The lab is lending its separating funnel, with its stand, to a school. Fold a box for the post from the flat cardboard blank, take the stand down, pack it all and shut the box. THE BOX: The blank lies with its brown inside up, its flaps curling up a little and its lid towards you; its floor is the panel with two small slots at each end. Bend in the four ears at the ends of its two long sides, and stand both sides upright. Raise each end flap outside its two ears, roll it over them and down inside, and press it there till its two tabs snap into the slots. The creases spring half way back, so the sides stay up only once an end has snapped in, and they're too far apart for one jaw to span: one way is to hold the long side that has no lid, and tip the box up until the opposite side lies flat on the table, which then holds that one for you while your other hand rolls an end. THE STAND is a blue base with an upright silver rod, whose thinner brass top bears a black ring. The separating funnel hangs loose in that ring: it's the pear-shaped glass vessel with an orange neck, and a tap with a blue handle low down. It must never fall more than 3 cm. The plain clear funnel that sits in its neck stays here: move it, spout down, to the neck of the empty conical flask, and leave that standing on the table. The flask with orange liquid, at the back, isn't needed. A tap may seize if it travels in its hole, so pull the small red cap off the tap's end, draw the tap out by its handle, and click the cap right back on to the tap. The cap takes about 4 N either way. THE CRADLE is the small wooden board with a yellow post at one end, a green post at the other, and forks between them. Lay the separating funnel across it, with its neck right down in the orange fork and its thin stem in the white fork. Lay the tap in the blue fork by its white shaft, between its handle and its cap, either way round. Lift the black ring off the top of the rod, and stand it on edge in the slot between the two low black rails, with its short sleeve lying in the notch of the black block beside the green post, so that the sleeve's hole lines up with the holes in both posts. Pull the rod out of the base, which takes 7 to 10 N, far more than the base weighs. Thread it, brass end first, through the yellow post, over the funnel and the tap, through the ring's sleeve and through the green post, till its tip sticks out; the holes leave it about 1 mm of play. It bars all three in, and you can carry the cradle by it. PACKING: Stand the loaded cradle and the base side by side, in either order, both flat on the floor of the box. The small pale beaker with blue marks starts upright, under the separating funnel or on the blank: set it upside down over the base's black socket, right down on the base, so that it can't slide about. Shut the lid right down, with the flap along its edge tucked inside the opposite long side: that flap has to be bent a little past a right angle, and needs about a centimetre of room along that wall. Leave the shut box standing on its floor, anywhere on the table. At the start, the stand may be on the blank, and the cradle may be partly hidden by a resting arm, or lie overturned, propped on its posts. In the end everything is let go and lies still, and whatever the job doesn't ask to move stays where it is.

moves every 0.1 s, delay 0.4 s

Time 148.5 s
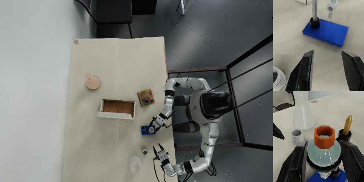C576 R522756242439522424422500563038e560748321 L532770220461547579589498545033e593736200

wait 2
R500499500
R500497500
R498497508500498499490
R497497516500496499490
R492497520499495499490
R491497518499494499490
R486497514498494499490
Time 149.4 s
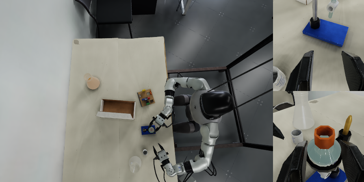C576 R522756243439522424422500563038e560748322 L532770220461547579589498545033e593736200

R482497512498494499490
R478496508498495499490
R474497508499496500490
R481484506
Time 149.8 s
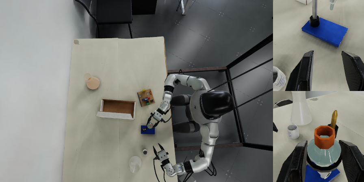C576 R519756250443523421418499558038e561745328 L532770220461547579589498545033e593736200

R489469504
R496457501
R500452497
R500454500499499500490
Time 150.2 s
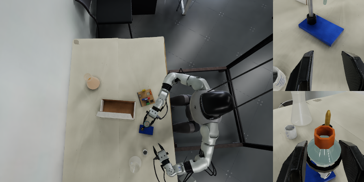C576 R513756252450523417414500552038e559742330 L532770220461547579589498545033e593736200

R500454501
R501462507503494504490
R503470512506489507490
R503476517509486510490
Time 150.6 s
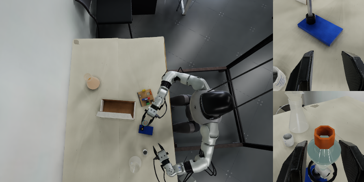C576 R511744253450524417414499551038e556736331 L532770220461547579589498545033e593736200

R503477517510485512490
R502483515509487511490
R501490513508489510490
R501492511507490509490
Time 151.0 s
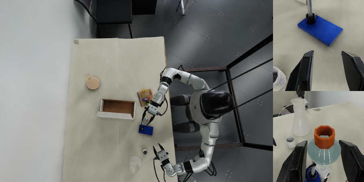C576 R512734255454526415411494546038e555729332 L532770220461547579589498545033e593736200

R500491512507490509490
R500492512506491509490
R499495512506491509490
R500496511506491509490
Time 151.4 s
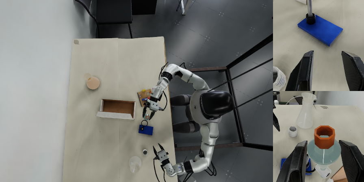C576 R513730261466532412406479528038e556722336 L532770220461547579589498545033e593736200

R500497511506491508490
R500498513506490509490
R500500514507489510490
R500501515508489511490
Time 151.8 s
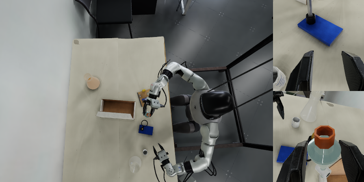C576 R515730265475539411406467512038e557720338 L532770220461547579589498545033e593736200

R500504516508488511490
R501506517509487512490e501504501
R501508518509487512490
R500508519510487513490 L494504508501499501500
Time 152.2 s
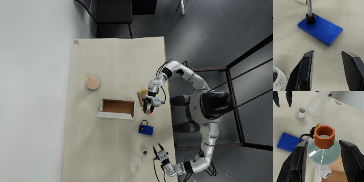C576 R516732269483545413409458496038e558719340 L532770220461547579589498545033e593736200

R500507518509486513490 L487509516503498501500
R500510520510485513490 L482512523504498502500
R501512520510485513490 L481513524504498502500
R502514520511485513490 L481513521503497502500
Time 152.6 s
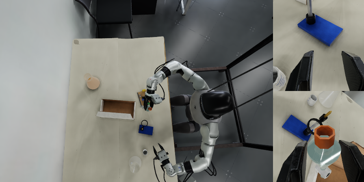C576 R517737275491555417417450476038e559720340 L532770220461547579589498546033e593737200

R502514519511485512490 L481513522503497502500
R502514519511485512490 L482514522503497502500
R502514520511485512490 L482514522504498502500
R502514520511485513490 L488509514
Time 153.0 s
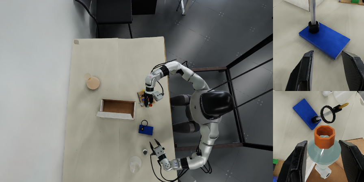C576 R518742282497565424432443454038e558721340 L526773227457542580588498548033e590741203

R502515520511484512490 L494504507
R502516520511484512490 L499501501
R502515520511485512490e499494499 L500500503
R502515520511485512490e500492501 L500500503
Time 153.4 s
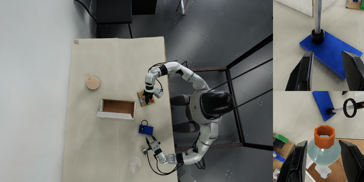C576 R519748289500575434450443435038e558722340 L519777235454537581586498551033e585746207

R502515520511485512490 L500500504
R502516519511485512490 L500499503
R501515520511485513490 L500499502
R500514520511485513490 L500499502
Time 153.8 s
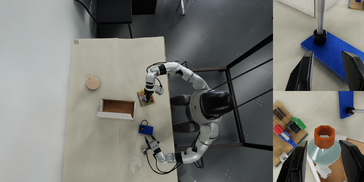C576 R520754296501584446472448419038e558722339 L518778235453537580586498551033e584746208

R500513520511485513490
R500513518510485512490
R500512516510486512490
R499514515509487511490
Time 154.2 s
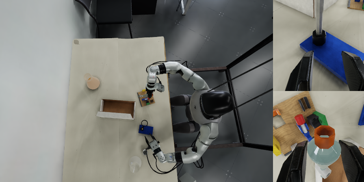C576 R522760302499591458492458410038e558721340 L518778236453537580586498551033e584746208

R499516514508488511490
R497510508504492508490
R496508504502497506490
R496509501500499503490e502503502
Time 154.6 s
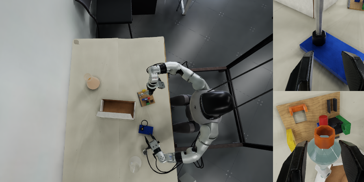C576 R523768310493596471516473405038e560725341 L518778236453537580586498551033e584746208

R498512500e503502502
R497511503
R498509500
R499508499499500501490
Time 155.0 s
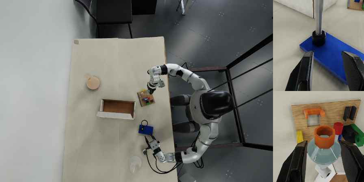C576 R524774312489596476527480406038e561731341 L518778236453537581586498551033e584746208

R498506499
R498506499e502495504
R498505499500500502490e502492505
R498504501
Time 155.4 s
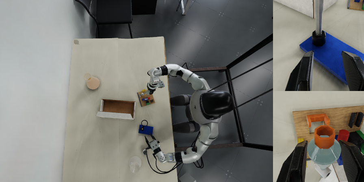C576 R524778313489597477528481406038e562732341 L518778236453537581586498551033e584746208

R500502496
hold
hold
hold
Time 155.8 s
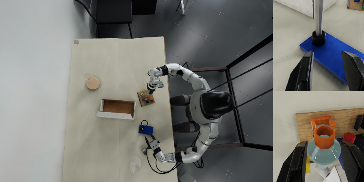C576 R523781314487597477528482406038e563732342 L518778236453537581586498551033e584746208

hold
hold
hold
hold
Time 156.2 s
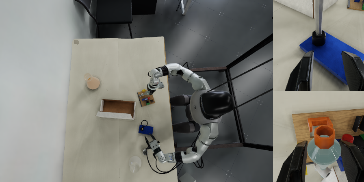C576 R523781313487597477529482406038e563732342 L518778236453537581586498551033e584746208

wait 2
R497504498498502502490 L493505505
R496508496497505505490 L486510511
R496510497498504505490 L483514512
R496507497499502504490 L486516508498498498500
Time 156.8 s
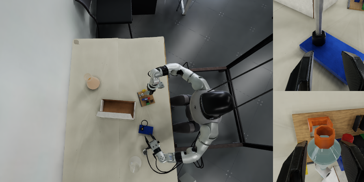C576 R523781313487596477528481406038e563732342 L518778236453537581586498551033e584747208

R496504498 L490514504498499498500
R498505499 L493511505
R499506499e500498501 L495509505
R500506500e500497502 L496508506
